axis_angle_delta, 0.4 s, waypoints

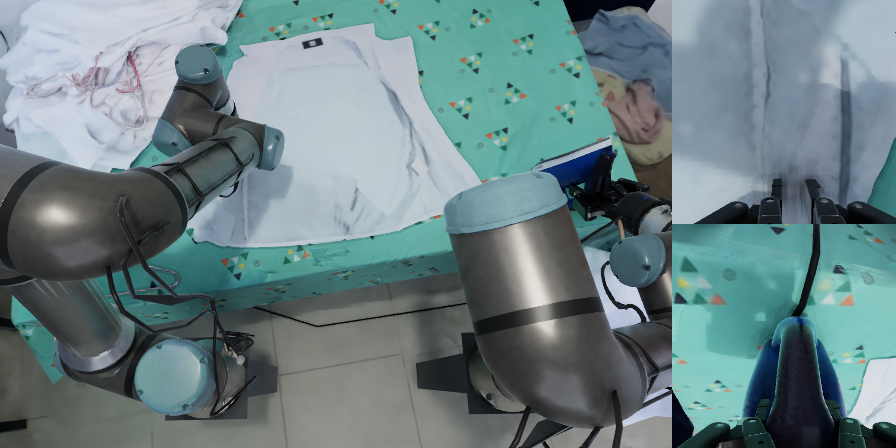R 360 -472 128, 70 25 -67, -33 94 0, 48. L 516 277 17, 0 0 -100, 0 100 0, 21. Camera -12 46 1013, 32 -1 -95, -2 -100 0

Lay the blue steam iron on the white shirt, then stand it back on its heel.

right position: 0.2 0.1 1.4; rotation: -0.25 0.97 -0.02 0.2; gripper: 0.8
left position: 0.0 0.0 0.0; gripper: 2.2
